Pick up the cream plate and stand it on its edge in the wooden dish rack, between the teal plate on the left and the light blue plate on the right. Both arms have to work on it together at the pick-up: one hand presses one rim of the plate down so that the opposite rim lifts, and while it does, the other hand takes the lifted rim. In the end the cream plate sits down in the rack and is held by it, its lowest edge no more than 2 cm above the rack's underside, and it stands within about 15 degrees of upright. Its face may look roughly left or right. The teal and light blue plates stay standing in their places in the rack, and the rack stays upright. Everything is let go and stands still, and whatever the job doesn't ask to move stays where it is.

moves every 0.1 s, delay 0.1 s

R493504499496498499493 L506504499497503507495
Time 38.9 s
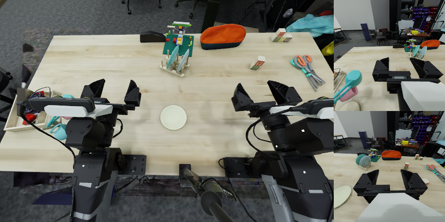C567 R575591317493507599600498507093 L456589320504505600600504495094

R486507498492497498493 L511507498495507514495
R482507498489496497489 L516507497494510519493
R485497498491498496492 L520501496495512522495
R488488499494500496489 L523494495497515523493
R488487499494500496492 L522488495499516524495
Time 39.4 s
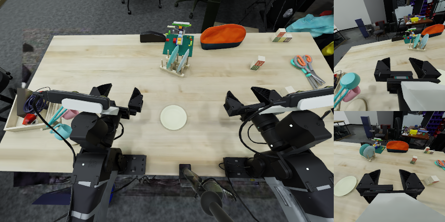C567 R567600316484525595598496517078 L460598319509519598597520487084

R489489500493501496489 L521487494500516524492
R489489501493501497492 L523489494500517523494
R488489502494500498489 L523489493500518523492
R487490502494500498492 L522489493500518523495
R485490502493500498489 L522489492501519522493
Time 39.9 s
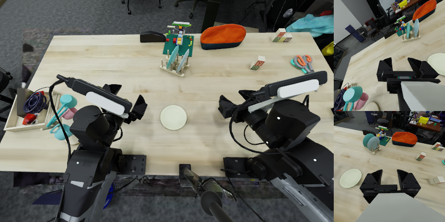C567 R559604314481542589597493525060 L466602317520533592583544466072

R484490502493499499493 L521488492502520521495
R484488503493500499489 L520488492503520520493
R483489504493499500492 L522488491503521520495
R481489504493499500489 L523488490503522520492
R480490504493498500492 L521488490504522519494
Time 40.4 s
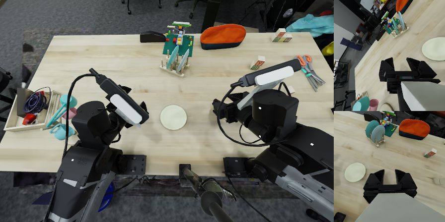C567 R552608312479559578595492531043 L473606313529545584559560447060

R478490504493498500489 L519487490504522519493
R477490505493498500492 L520488489504523518495
R475491504493497500489 L521487489505523517493
R475491504493497501492 L520487488505524517495
R473492504492496501489 L519487488505524516492
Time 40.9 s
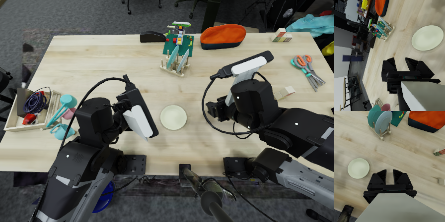C567 R545613311481574564592491537023 L479609307538558572524570432047

R472493503491495501493 L518487488505524515494
R470494503491495502490 L519487488505525514493
R470494502491495502493 L519487487505525514495
R469495502490495502495 L518487487506526513500
R469496502490495502500 L518487486506526512500
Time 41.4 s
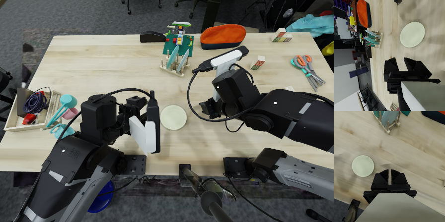C567 R538616310482584551590494543008 L483611301542567561492570429038

R468498502490494502500 L517487486506527511500
R468499502490494501500 L518486485505527511500
R467500501490494501500 L517486485506527510500
R467501502490494501500 L517485485506528509500
R467502502490495502500 L516486486506528508500
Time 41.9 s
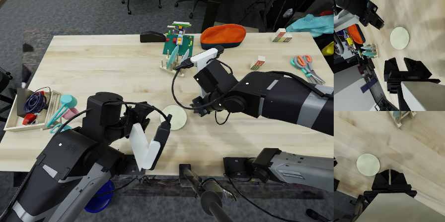C567 R530621309483593534587498549004 L486613294546575547459565436038

R468503501490495502500 L516486486506528508500
R472500501492495502500 L518491492505522504500
R476497502494496502500 L519495499505515501500
R479494504497497503500 L518497503504510499500
R481494504498497503500 L514500502502506498500
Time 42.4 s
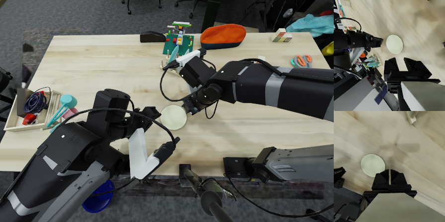C567 R523625308485597520585503552004 L490614290549579537438561452038

R484494503499497503500 L510504501501504499500
R484494503499497503500 L509507501
R485494504499498502500 L508507501
R484494504499497502500 L507507500499502500500
R485494504499497502500 L506506500
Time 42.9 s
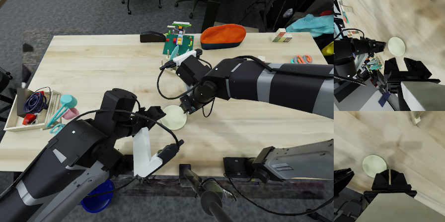C567 R521626308485598516585504553004 L494616291551578537435562456038

R486494504500498503500 L505504500
R488493504501498503500 L504501499
R488492505501498503500 L504500499
R489492505501498503500 L504499499
R488492505501498503500 L504499500
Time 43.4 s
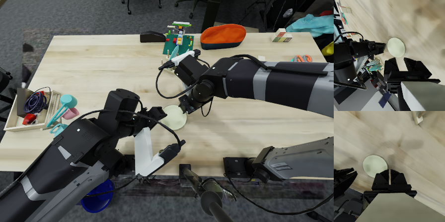C567 R520626308485598515584505553004 L494617291550579536434562456038

R491494504 L504499500
R495497502 L503499499
R498499500 L502500499
hold
hold
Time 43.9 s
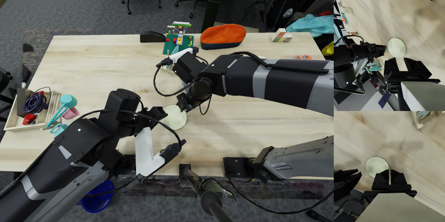C567 R518624309483597515584506554004 L495617291551578536435562456037

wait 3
R499501498500499499500
R497503496
R497503495500498499500
R498504496499499499500
R499506496499499498500
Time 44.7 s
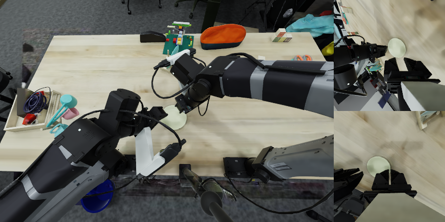C567 R517625308483597514582506556004 L495617291551578536435562456037

R500506497
R501506498499500498500
R502507499
R502507499499501498500
R503508499498501498500
